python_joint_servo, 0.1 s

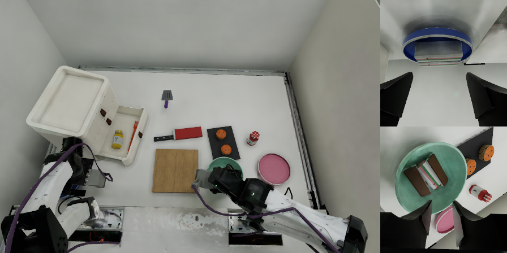R joints 61 46 31 -47 23 -30, 153 -199 118, 55 17 -82, 84 -13 53, 33. L joints 14 61 30 -54 -22 105, 136 434 78, -2 37 -93, -100 0 2, 90. Camera -89 -42 963, 47 0 -88, 3 -100 2
right.servo_j([1.067, 0.798, 0.545, -0.825, 0.393, -0.523])
right.gripper.move(0.033)
left.servo_j([0.237, 1.072, 0.528, -0.949, -0.382, 1.825])
left.gripper.move(0.090)

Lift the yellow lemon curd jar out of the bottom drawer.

left.servo_j([0.220, 1.066, 0.553, -0.978, -0.381, 1.800])
left.gripper.move(0.091)
